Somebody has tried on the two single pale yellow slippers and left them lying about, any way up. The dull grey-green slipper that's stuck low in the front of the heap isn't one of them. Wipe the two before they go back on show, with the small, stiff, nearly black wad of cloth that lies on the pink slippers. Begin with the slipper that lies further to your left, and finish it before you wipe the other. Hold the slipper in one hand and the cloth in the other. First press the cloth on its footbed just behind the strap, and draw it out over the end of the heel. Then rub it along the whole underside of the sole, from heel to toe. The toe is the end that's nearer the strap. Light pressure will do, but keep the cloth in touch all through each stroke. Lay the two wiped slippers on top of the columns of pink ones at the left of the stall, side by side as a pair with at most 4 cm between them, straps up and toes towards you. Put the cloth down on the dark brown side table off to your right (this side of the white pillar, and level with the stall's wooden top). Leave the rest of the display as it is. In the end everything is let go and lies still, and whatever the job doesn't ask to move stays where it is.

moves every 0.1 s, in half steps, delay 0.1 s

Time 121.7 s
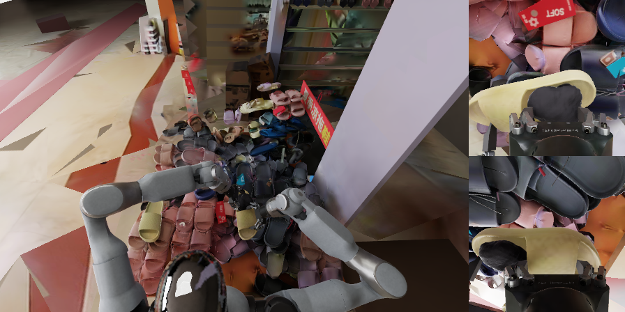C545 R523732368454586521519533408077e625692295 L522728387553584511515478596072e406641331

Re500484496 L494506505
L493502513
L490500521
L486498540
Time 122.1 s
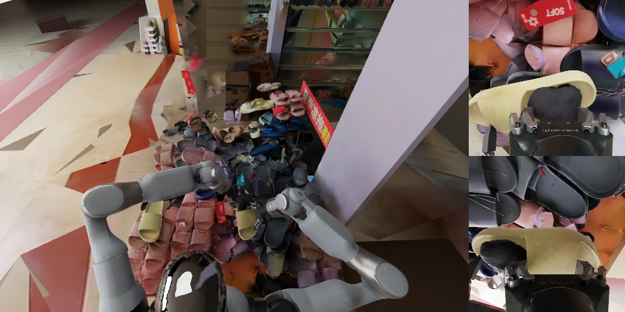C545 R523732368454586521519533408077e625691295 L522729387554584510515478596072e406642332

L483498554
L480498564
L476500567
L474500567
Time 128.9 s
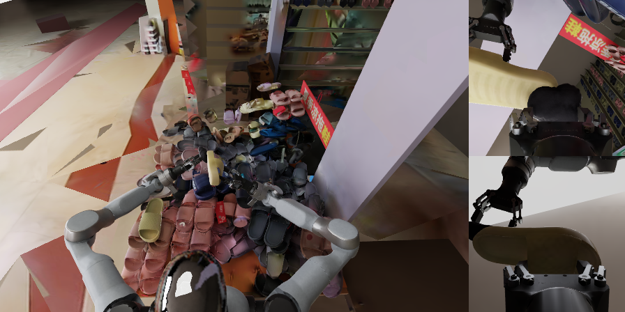C545 R489684402414451511503473404077e609694327 L472693435585462537484549586072e368691329

L519486442
L522484432
L523482427
L527482423e475478466
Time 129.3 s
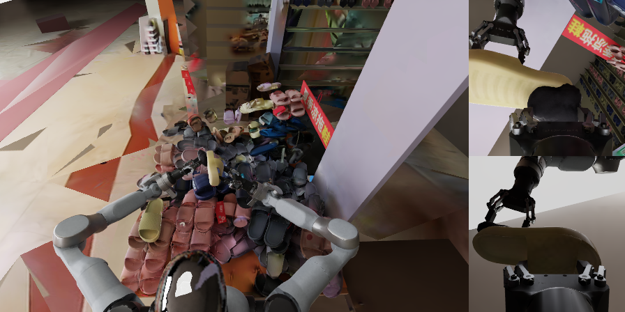C545 R489684402414451511503473404077e609694327 L473690426584462539483549585072e363689323

L527482421
L529482421
L529482421
L529482421
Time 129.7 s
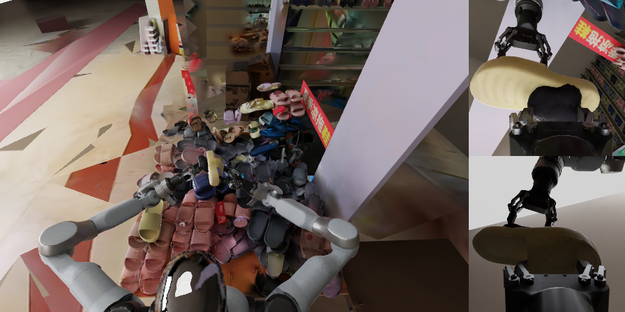C545 R489684402414451511503473404077e609694327 L475687413584462539483550585072e358686315

L529482419
L529480419
L529480419
L528480417
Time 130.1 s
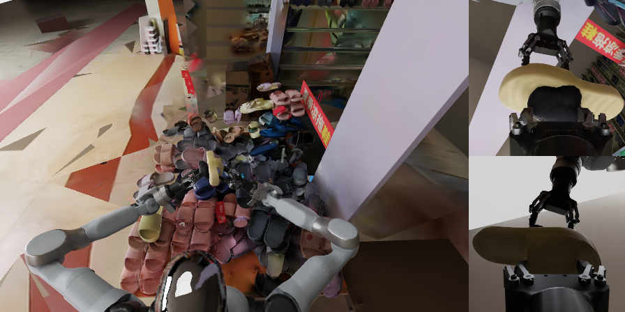C545 R489684402414451511503473404077e609694327 L477684402584462539483550585072e354686308

L528482417
L530482417
L530480417
L529480419502506500490
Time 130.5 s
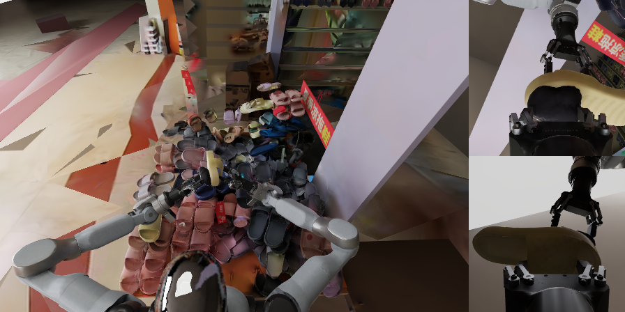C545 R489684401414450511503474404077e609694327 L480681389584462540482550585072e350686300

L529482423502506500490
L528486433502506502490
L515490444502508502490
L502492456502508500490
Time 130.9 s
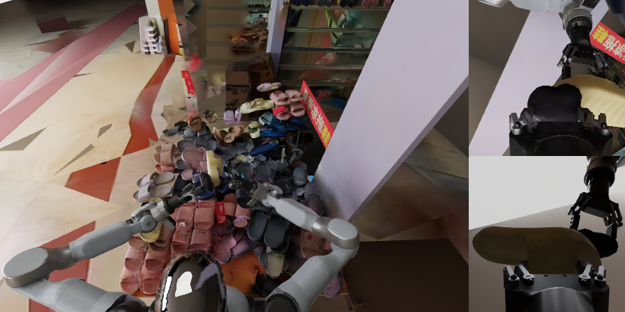C545 R489684401414450511503474404077e608694327 L481678381584462540482550585072e348687295

L497494464
L496494474
L494494482
L493496489
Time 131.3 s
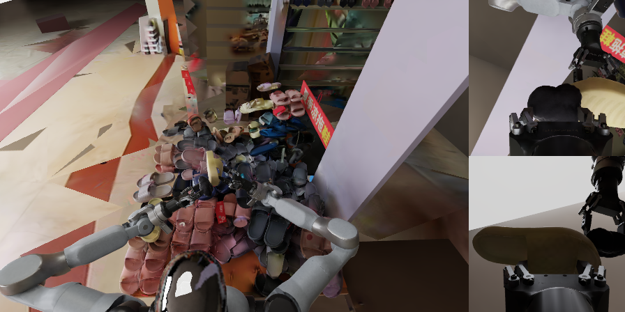C545 R488684401414451511503473404077e608694327 L481677375585462537485549586072e347688291

L493498491
L493498489
L493496491
L493496493
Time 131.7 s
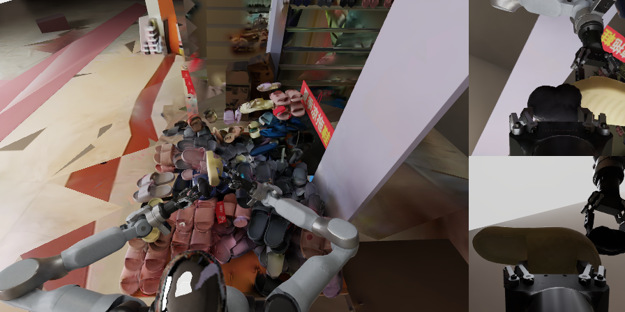C545 R488684401414451511503473404077e608694327 L479677374585462537485549586072e346689288

L497498494
L500498496
hold
hold
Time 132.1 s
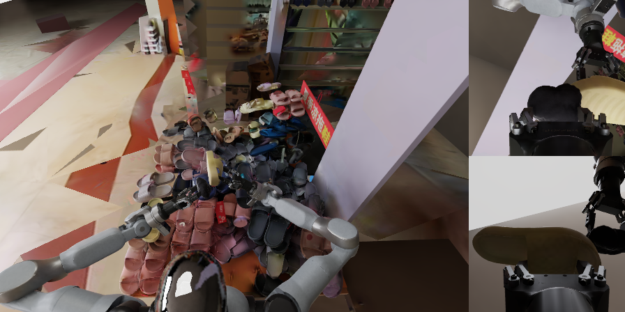C545 R488684401414451511503473404077e609694327 L479676373585462536485549586072e345690286

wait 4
R506508497501498492490 L494526497503504516490
R510514497503496486490 L487550493507510529490
R512512499505498485490 L480556500509510533490
R508512497505498485490 L482556502509510533490
R503514494504496484490 L484556501507510531490
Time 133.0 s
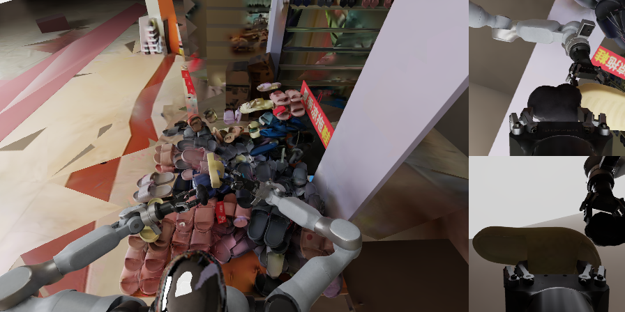C545 R490688400409459508503475403077e610692326 L478687371594479528483541589071e345691283

R503512494504496484490 L486556503507510533490
R501512494504498484490 L490556503507510533490
R499512494505498485490 L492554501507512533490
R497512492503498486490 L494554499507512533490
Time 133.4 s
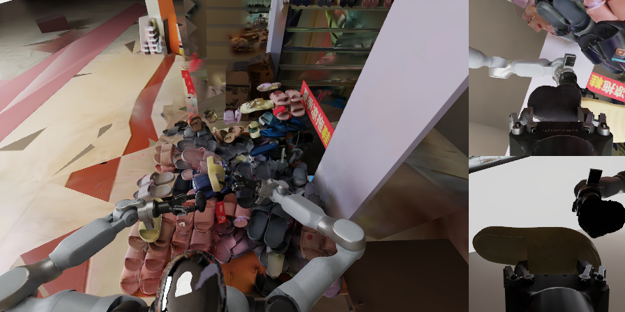C545 R490691399405469504503477403077e611689324 L475699370598501520481532593071e345690283

R495512490502496484490 L494552501507512533490
R495512490504496484490 L496554500507512533490
R495512490505496485490 L496552500507512533490
R493512491505498485490 L494552499507512535490
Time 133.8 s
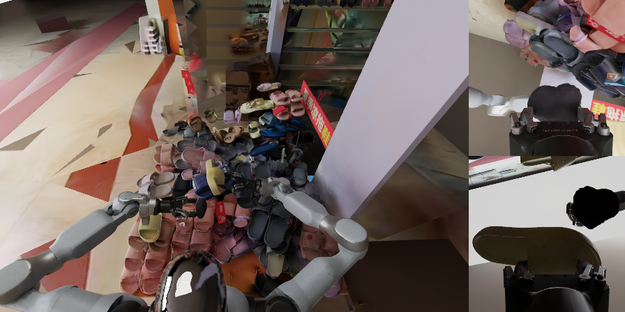C545 R489694397402480501503479402077e611686323 L474711369596525512482522596071e346686287

R493512491504498484490 L494554499507514535490
R493510489502496484490 L494552497507514533490
R493512491503496486490 L494554497505512534490
R493512491505496485490 L494554497505512534490
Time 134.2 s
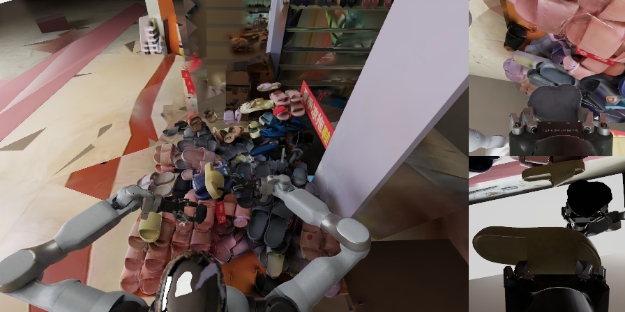C545 R488697395400492498503481402077e611683322 L473723368587548505487513598071e349680293

R491514489504496484490 L494556497505512536490
R491512489504496484490 L492556497505512536490
R491512487504496484490 L493554495507514535490
R489512487504496484490 L492556497507514533490
